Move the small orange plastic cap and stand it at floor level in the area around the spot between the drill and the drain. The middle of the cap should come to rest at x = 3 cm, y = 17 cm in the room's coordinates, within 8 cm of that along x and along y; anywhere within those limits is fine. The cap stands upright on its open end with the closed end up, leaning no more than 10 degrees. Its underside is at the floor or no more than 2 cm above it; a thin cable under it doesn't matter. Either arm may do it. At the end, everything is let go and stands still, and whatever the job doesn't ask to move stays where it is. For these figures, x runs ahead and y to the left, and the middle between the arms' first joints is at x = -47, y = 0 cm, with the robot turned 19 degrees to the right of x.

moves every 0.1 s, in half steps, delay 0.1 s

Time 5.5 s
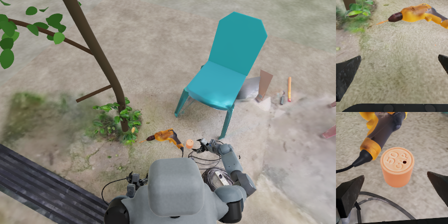C557 R550886419434562542553498585090e598790312 L450845352508557582600499490102e432770206

hold
R479520512
R461538525
R463534524
R472536523
R470546529500500500500
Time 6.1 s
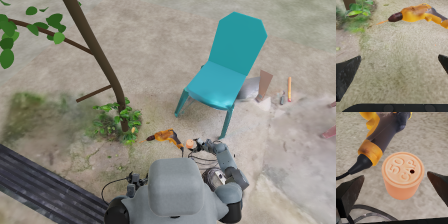C557 R543892422433562542552498586090e591791319 L450845352508557582600499490102e432770206

R476532518e441486562
R501514506497502499460
R516506500497502499460
R506502499499502498460
R500500500500502500460e503502494
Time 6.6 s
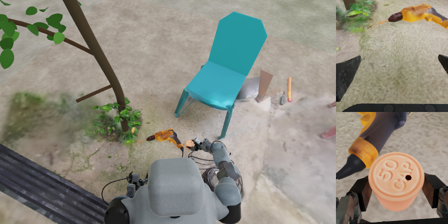C557 R539897425433562541552499586061e582789328 L450845352508557582600499490102e432770206

R499500498500500500460
R503500501500500500460
R501484502
R500470500
R498438504
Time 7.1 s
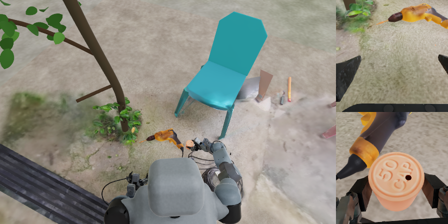C557 R540896425433563541552499586061e585789325 L450845352508557582600499490102e432770206

R496416505
R490408499
R483412491
R486446492
R493476500
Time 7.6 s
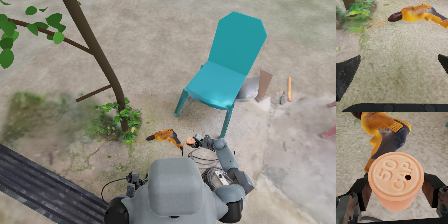C557 R539879423433562541552499586061e598790313 L450845352508557582600499490102e432770206

R498494501
hold
R502496503
R502498503
hold
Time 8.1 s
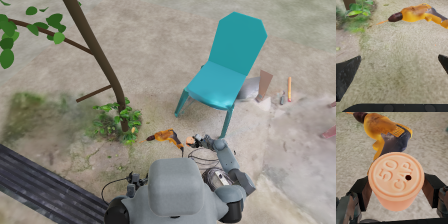C557 R538877423433562541551499586061e599790312 L450845352508557582600499490102e432770206

hold
R478500490
R455500477500498500490
R434500466 L494500497
R426500464500494500490 L489500493e466488501
R423500461500494500490 L485500490e462484501
R448500474 L493502492
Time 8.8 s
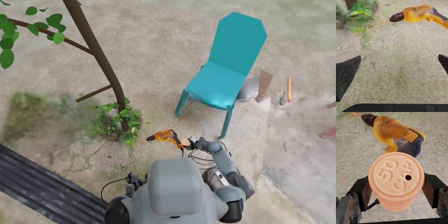C557 R527877418433562541551498586061e597792308 L448845351508557582600499491102e429769206

R450500473498496501490 L487502489
R444502470 L475500484
R424500463500494500490 L467502479
R444502470500494500490 L478502485
R450502473 L476504482
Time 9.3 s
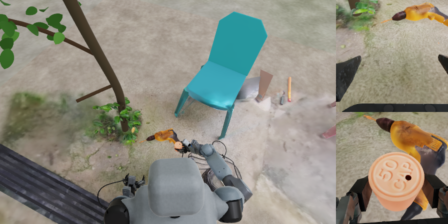C557 R513877412432562539549499587061e594795304 L444845348509557582600499490102e425765204

R442504471500496500490 L472502479
R422502460501494502490 L463504475
R447500472 L474502483
R449502471 L478504485
R442504471499496498490 L478502485
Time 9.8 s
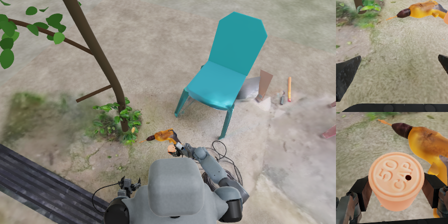C557 R501877406431562538547499588061e591797302 L438845344509557582600499490102e423760202

R422502460498494501490 L471504482
R448500474 L480502486
R452504472500496500490 L487502489
R444506470 L489502493
R424502460501494502490 L486502492
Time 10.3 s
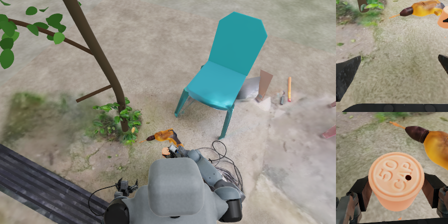C557 R488878400431562537546499589061e586800300 L433845341508557582600499490102e422757201

R446502471 L489502493
R450504473 L495502496
R441506469499496498490
R423504459498494501490
R450500473
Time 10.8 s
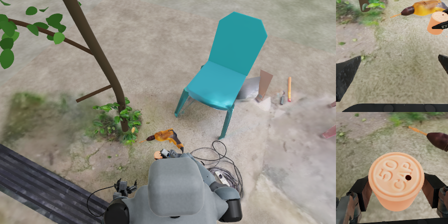C557 R473879392430562535543499590061e579802299 L432845340508557582600499490102e422756201

R453504474e489500509
R444508470499496498490e484500512
R426506459500492500490
R451504475
R455506473
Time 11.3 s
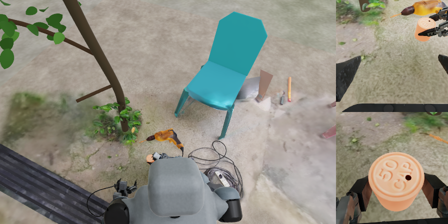C557 R459879386428562533541499591061e573803300 L432845340508557582600499490102e422756201

R445508472501498497490e476502511
R425506458e470500517
R449504471500494500490
R453512474
R446520473
